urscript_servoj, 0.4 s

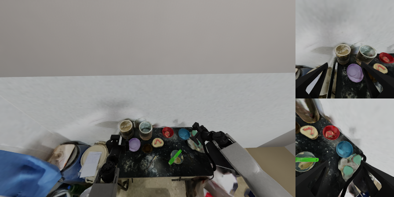R joints 11 -41 6 109 -1 -42 32, 511 -306 205, 57 27 -78, 64 -74 21, 89. L joints -31 4 2 -125 4 26 -1, 447 241 267, 93 0 -37, 0 -100 0, 89. Torso joints -88. Base. Camera 157 59 896, 74 0 -67, 0 -100 0
servoj([0.1957, -0.7071, 0.1094, 1.9013, -0.0189, -0.7375, 0.5648]) # right
rq_move(2) # right
servoj([-0.5371, 0.0652, 0.0325, -2.1810, 0.0702, 0.4568, -0.0102]) # left
rq_move(3) # left
set_torso([-0.088])
set_base([0.000, 0.000, 0.0000])

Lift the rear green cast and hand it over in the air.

servoj([-0.0137, -0.8665, 0.3088, 1.7499, 0.0568, -0.6922, 0.7797]) # right
